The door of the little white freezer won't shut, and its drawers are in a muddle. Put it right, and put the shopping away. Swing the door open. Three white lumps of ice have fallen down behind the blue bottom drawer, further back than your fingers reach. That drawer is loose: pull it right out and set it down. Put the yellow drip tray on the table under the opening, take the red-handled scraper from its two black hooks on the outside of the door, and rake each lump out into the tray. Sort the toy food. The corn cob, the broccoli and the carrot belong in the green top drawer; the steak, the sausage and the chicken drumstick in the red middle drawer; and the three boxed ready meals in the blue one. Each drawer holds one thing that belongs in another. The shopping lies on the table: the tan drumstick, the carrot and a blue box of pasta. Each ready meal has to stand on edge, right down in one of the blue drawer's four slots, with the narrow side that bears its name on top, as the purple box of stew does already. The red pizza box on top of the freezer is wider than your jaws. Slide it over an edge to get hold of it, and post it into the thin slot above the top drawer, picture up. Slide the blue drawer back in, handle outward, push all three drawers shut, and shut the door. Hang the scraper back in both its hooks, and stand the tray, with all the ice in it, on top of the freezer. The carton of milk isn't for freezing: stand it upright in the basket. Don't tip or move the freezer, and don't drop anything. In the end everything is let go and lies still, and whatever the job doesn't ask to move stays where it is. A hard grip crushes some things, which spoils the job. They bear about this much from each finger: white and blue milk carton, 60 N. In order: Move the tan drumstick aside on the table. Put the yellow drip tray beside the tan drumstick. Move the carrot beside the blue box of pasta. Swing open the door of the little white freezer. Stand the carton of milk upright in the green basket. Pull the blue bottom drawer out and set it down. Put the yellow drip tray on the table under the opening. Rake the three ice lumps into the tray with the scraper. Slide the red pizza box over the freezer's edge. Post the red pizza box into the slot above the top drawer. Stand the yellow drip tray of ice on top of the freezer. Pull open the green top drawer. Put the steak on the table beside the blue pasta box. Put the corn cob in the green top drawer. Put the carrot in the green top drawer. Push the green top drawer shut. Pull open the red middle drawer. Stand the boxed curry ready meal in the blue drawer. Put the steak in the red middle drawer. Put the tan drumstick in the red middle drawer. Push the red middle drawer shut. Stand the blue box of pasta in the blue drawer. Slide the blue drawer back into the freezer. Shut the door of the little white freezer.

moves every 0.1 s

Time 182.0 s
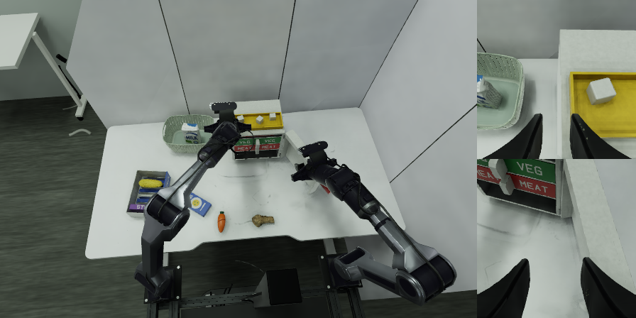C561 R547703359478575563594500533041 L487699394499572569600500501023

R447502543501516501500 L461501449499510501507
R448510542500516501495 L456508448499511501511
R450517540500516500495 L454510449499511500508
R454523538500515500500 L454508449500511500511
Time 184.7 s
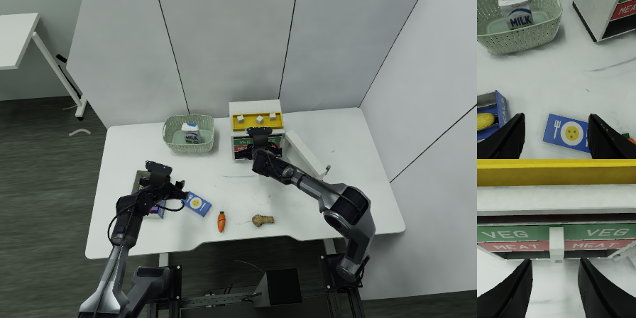C561 R515719384498574567600499504036 L445705344522575563594500466049

R500522523
R500513516
R500505509
R500499505
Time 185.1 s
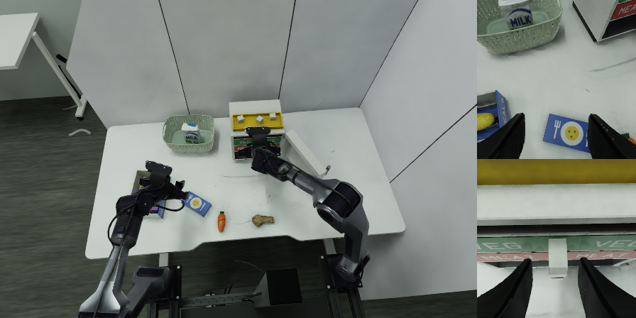C561 R514724387498575566600499504036 L445705344522575563594500466049

R500497504
R501498504
R501499503
R501499503500500501464
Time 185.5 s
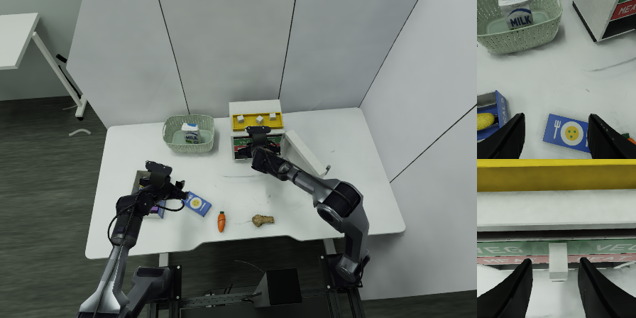C561 R514723388497574567600500504029 L445705344522575563594500466049

R501499502500500501464
R500499501500500500480
R498500500500499501489
R498500500500499501489
R498500500500499501489
R498500485
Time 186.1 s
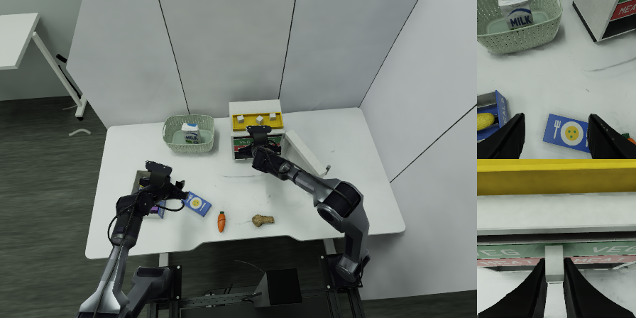C561 R515723388497574567600500504012 L445705344522575563594500466049

R499501471
R500502456
R500502447
R501502444
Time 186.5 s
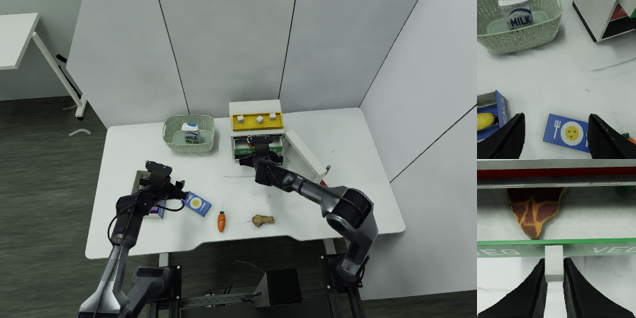C561 R515723376496574567600500505012 L445705344522575563594500466049

R501502444
R501502450
R501502455
R500502471
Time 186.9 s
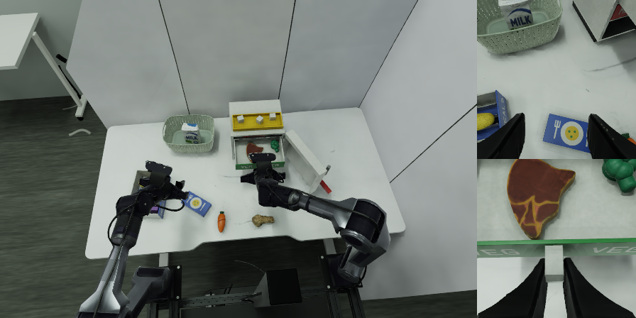C561 R516723361496574567600501505012 L445705344522575563594500466049

R500501484
R500501493
R500501494
R500501494
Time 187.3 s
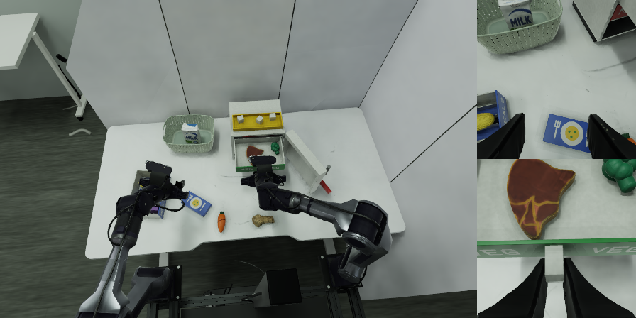C561 R516723359497574567600500505012 L445705344522575563594500466049

R500501494
R500501496
R500501497
hold
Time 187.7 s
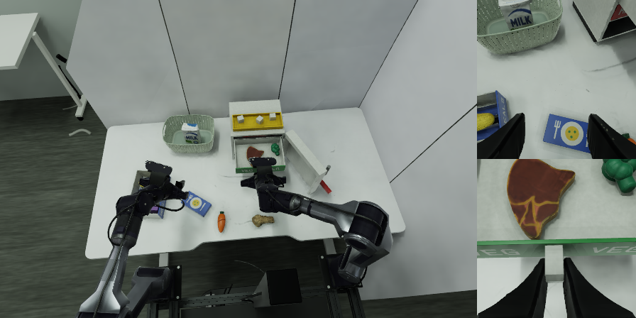C561 R516723358497574568600500505012 L445705344522575563594500466049

hold
hold
R500501499499500499521
R500501499499500499521
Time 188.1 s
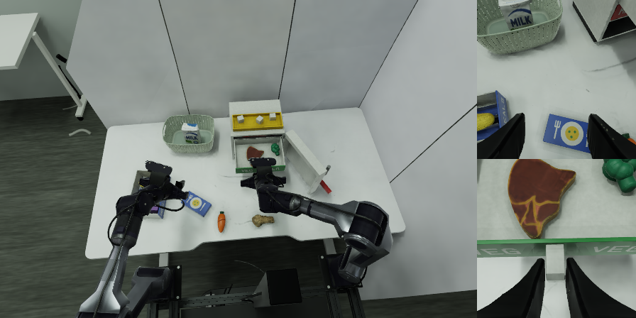C561 R516723358496574568600501505023 L445705344522575563594500466049

R500500500499500499515
R502500502
R502500503
R502499503
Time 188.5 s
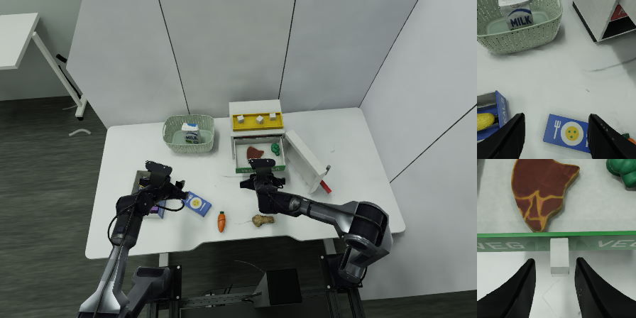C561 R515723357496574567600501505031 L445705344522575563594500466049

R501499503
R502499503
R502500502
R503491492 L516499502500500500505
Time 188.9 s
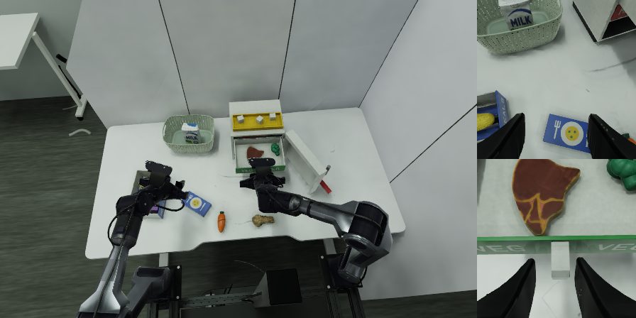C561 R515723357496574567600500505031 L446705344523574563594500466051

R503482481 L531498504500500500505
R518469479500497500505 L551496508500500499510
R531461480500493500505 L563494513500500500508
R547462487500488499507 L572492515501499500512
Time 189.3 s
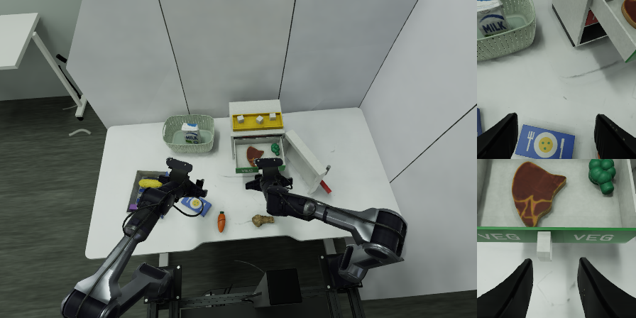C561 R521713352493574567600501510037 L462705346524576561593500464063

R557466492500486498505 L575491516501499499508
R562475495500484499507 L576491515501499499512
R561481496501482500505 L575492514500499500508
R559491496502481500506 L572494511499499501507
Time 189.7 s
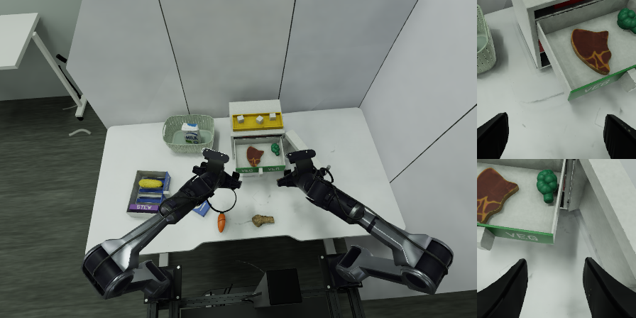C561 R544705352484575564597500524045 L489703352525575561593499463077

R554497497502482500500 L569494511
R534498498503486500500 L544496507
R524499498503489501500 L532497505499499501500
R523500499503492501500 L528497504
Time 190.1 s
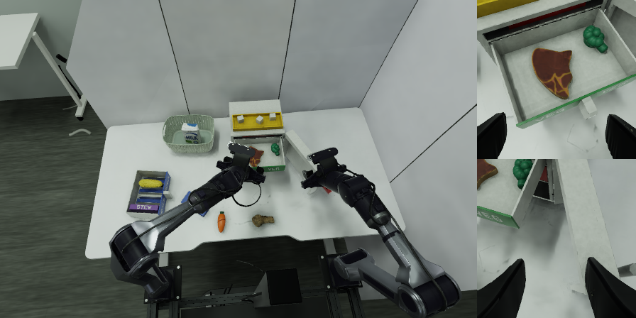C561 R558705352475576560593500537048 L505702356525576560593499463079

R517499500503494500500 L520497503
R506499499502496500500 L511498500
R500500498 L502498500
R500500498 L500498500
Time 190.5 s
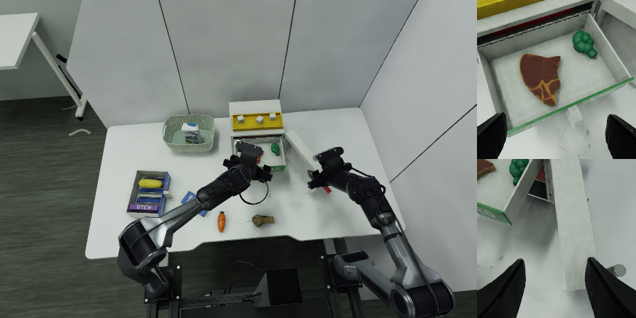C561 R560705352472575560591500542048 L509702357525576560593499463079

hold
hold
hold
hold
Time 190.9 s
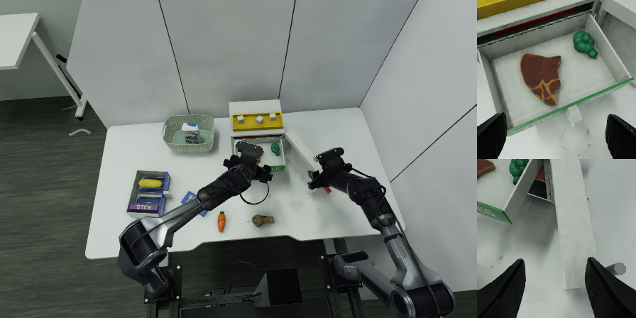C561 R561705352472575560591500542048 L509702357524577560593499463079

hold
hold
hold
L502508513498500501500
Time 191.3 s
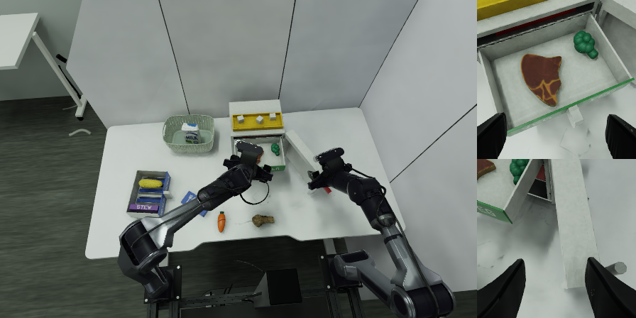C561 R561705352472575560591500542048 L509702357524576560593500464079

L504516526496499502500
L505526540494499503508
L504531548492499503508
L504529544493499503506
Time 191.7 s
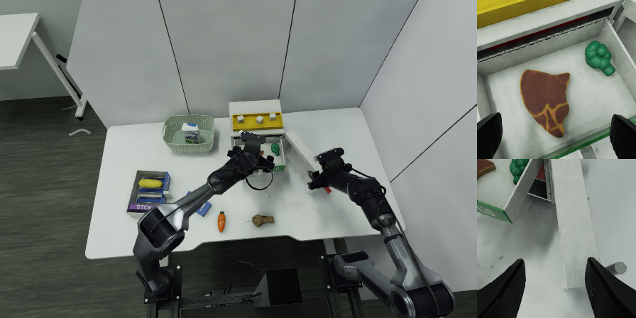C561 R561705352472575560591500542048 L511710370520581555594500465087

L503524537494500502500
L501513522496500501500
L500505510
L501510508
